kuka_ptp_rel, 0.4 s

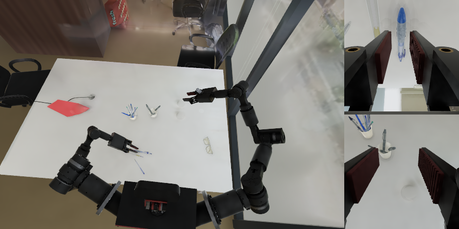R joints -37 47 85 -90 83 84 -17, 609 -88 362, 31 68 -67, 91 -43 -1, 47. L joints 81 88 -98 -109 -59 95 -120, 308 250 32, -5 -68 -73, 100 -7 -1, 22. Camera -91 -42 1367, 48 3 -88, 10 -99 2

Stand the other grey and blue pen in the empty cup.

R: GRIP(49.1)
L: PTP_REL {A1 0.20, A2 0.08, A3 0.07, A4 0.47, A5 0.12, A6 -0.41, A7 0.56}
L: GRIP(24.0)
